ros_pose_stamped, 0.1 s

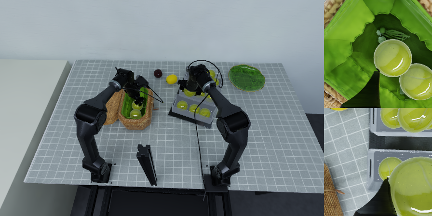R 392 -147 191, 26 1 -97, -31 -95 -9, 61. L 376 152 125, 7 -8 -99, -76 -65 0, 75. Camera -166 -21 934, 52 2 -86, 3 -100 -1
right_pose: {position: {x: 0.3922, y: -0.1468, z: 0.1912}, orientation: {x: -0.979, y: 0.160, z: -0.127, w: 0.024}}
right_gripper: {position: 0.0611}
left_pose: {position: {x: 0.3755, y: 0.1519, z: 0.1255}, orientation: {x: 0.907, y: -0.419, z: 0.046, w: 0.022}}
left_gripper: {position: 0.0754}

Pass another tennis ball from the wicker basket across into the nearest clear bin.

right_pose: {position: {x: 0.3881, y: -0.1612, z: 0.1795}, orientation: {x: -0.976, y: 0.171, z: -0.130, w: -0.029}}
right_gripper: {position: 0.0300}
left_pose: {position: {x: 0.3805, y: 0.1583, z: 0.1142}, orientation: {x: 0.909, y: -0.417, z: 0.024, w: -0.014}}
left_gripper: {position: 0.0746}
